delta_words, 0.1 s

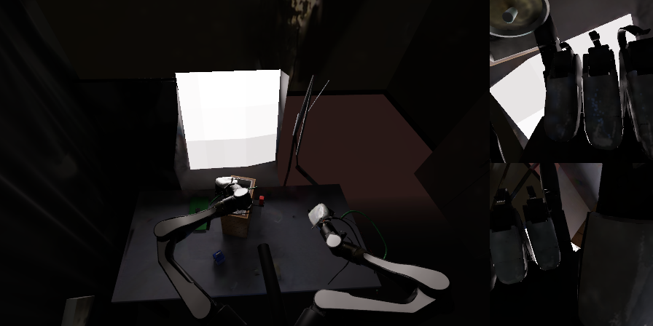R 381 965 500, 34 92 20, 30 9 -95, 65, tips 14 115 76, 16 25 82, 19 75 9, 38 72 0, 53 70 -9. L -63 907 586, 24 96 14, -49 0 87, 39, tips 28 -106 70, 29 -41 73, 21 -77 4, 37 -74 -6, 52 -73 -17. Camera 1165, 1 74 67, 100 -1 0

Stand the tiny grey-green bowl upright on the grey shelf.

R close 3t500500500i500500500l500500500 L right 22 down 16 away 10 cw 1 tipleft 1 close 39t500500500
